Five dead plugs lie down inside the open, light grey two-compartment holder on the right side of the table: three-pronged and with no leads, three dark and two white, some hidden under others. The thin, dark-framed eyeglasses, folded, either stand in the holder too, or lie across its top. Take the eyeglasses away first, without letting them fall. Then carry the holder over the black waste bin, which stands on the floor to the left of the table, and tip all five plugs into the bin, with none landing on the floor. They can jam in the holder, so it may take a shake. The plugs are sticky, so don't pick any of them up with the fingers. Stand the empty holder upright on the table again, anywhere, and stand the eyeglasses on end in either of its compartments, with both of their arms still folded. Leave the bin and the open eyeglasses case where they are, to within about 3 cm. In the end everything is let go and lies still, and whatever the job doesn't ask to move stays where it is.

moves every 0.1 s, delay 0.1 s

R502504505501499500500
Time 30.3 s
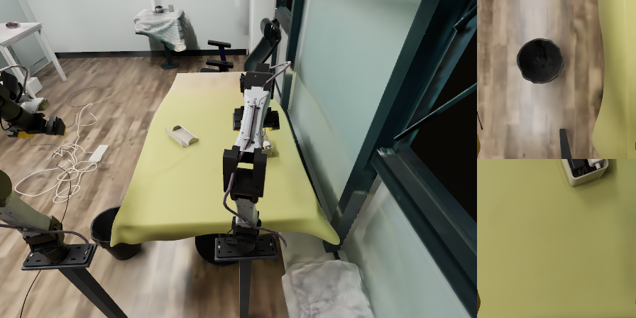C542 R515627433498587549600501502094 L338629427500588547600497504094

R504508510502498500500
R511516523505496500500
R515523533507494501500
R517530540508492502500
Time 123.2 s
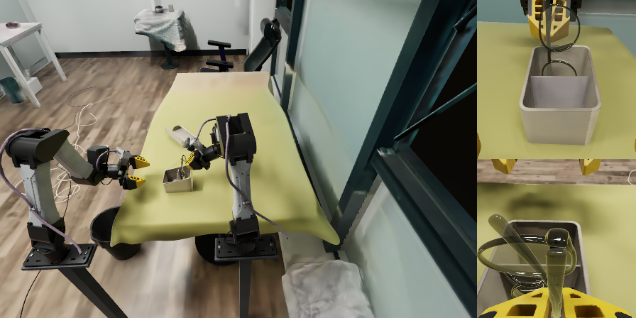C542 R447679443411545491490501600005 L408681436599512508509497400093

R503502496498500503500 L499491497502502499500
R502502497 L500497498
R501501498
hold
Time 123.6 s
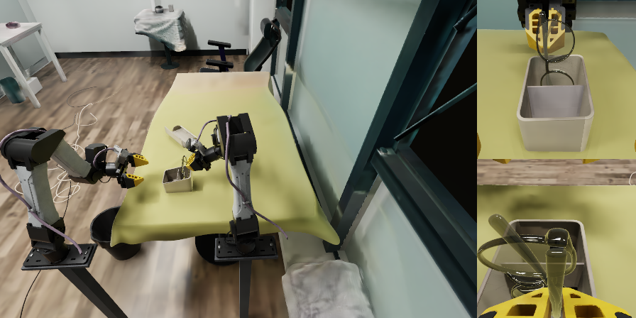C542 R447680442410543490490502600005 L407679435599511507507498400093

hold
hold
hold
R502502500
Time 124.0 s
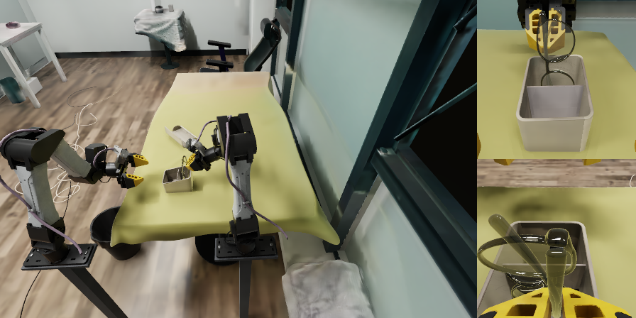C542 R447679442410543490490502599005 L407679435599511506507498400093

R502504500
R502503500
R501502500
R500502500500500499515
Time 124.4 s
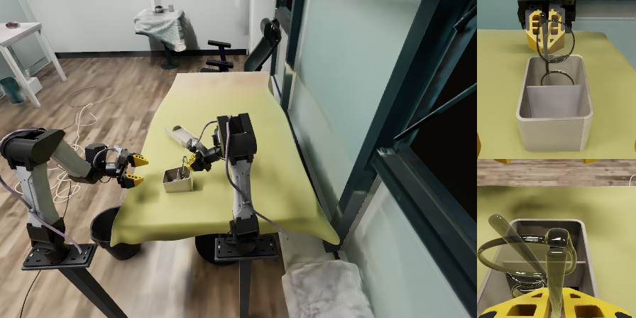C542 R448680442410542490490502599005 L407679435599511506507499400093

R500502500500500499515
R500502500500500499509
hold
hold
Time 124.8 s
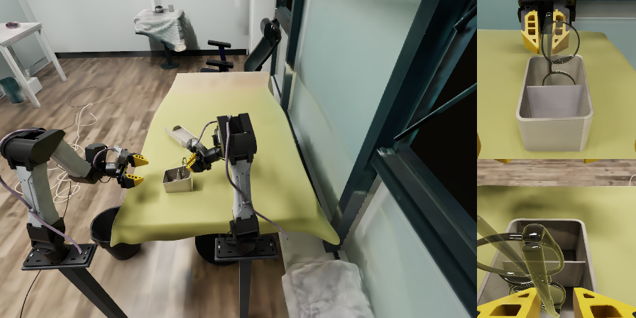C542 R448680442410542490490502599019 L407679435599511506507499400093

hold
R503498500
R505494501
R511486502501501499507
R515477505502501500507
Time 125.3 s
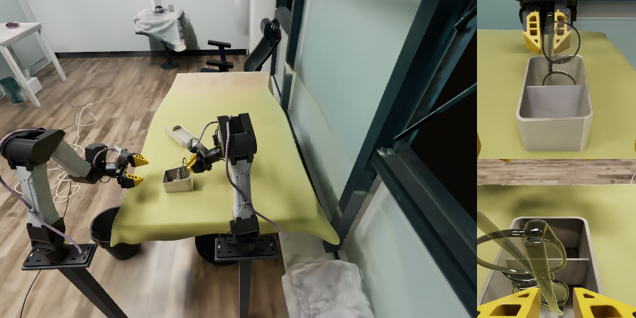C542 R449680441410543489490505599020 L407679435599511506507499400093

R523462510505500501513
R530449514509499502510
R530447516513499503512
R527451515516498503508
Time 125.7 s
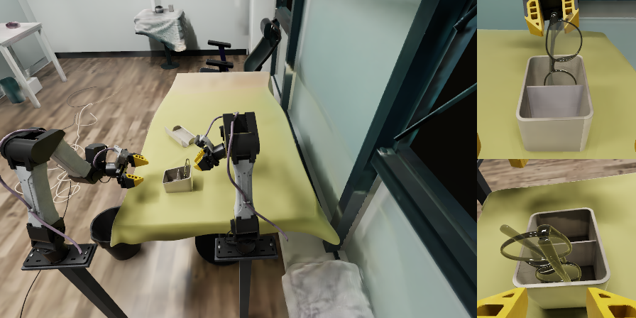C542 R458673440411543487493515599036 L407679435599511506507499400093

R518462511515497503506
R512470510514497502500
R505479507511498502500
R502485506508499501500
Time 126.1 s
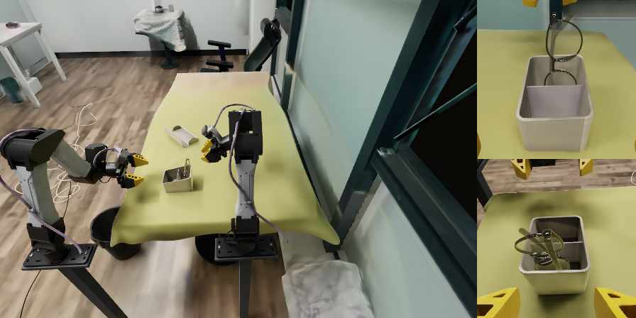C542 R464665443410543489491507599044 L407679435599511506507499400093

R500487504506499501500
R500487504505500501500
R500487504504500501500
R500487504504500501500
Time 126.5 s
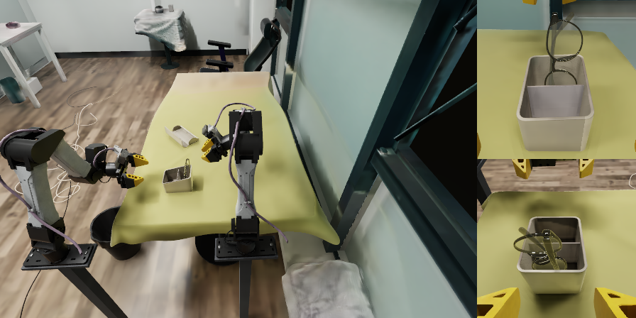C542 R465664443410543489490504599044 L407679435599511507507499400093

R500489503503500501500
R500492502
R500494501
R500495500
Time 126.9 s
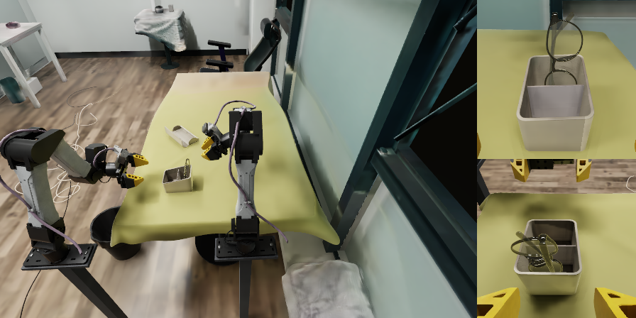C542 R465662444410543490490502599044 L407679435599511507507499400093

R500496500
R500496500
R500497500
R500497500
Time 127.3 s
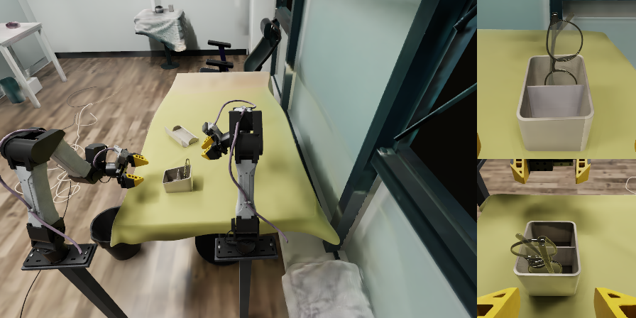C542 R465662444410542490490502599044 L407679435599511507507499400093

hold
hold
hold
hold
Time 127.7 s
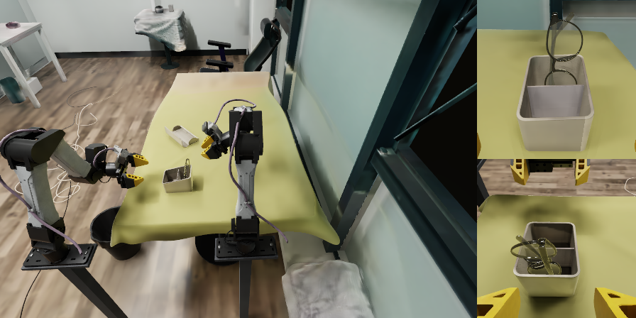C542 R465661444410542490490501599044 L407679435599511507507499400093

hold
hold
hold
hold
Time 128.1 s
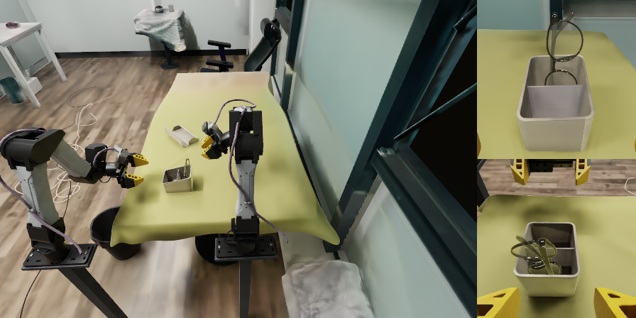C542 R465661444410542490490502599044 L407679435599511507507499400094

hold
hold
hold
hold
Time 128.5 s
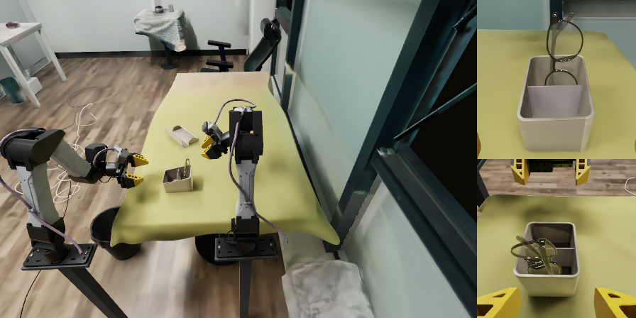C542 R465661444410542490490501599044 L407679435599511507507499400094

hold
hold
hold
hold
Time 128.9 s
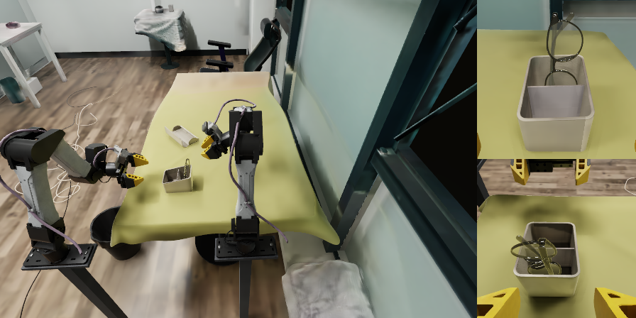C542 R465661444410542490490501599044 L407679435599511507507499400094

done
